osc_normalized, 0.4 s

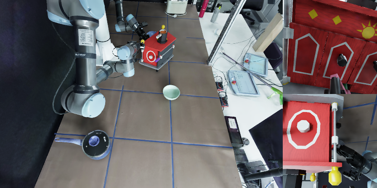R 328 -146 294, 26 88 -39, -96 28 0, 39. L 399 94 116, 65 -61 -44, -58 -78 23, 21. Camera 404 -1125 1024, -3 57 -82, 100 7 1

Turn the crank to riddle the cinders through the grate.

[0.000, 0.000, 0.000, 0.000, 0.000, 0.000, 0.11, 0.009, 0.010, -0.018, -0.027, 0.013, 0.006, 0.52]
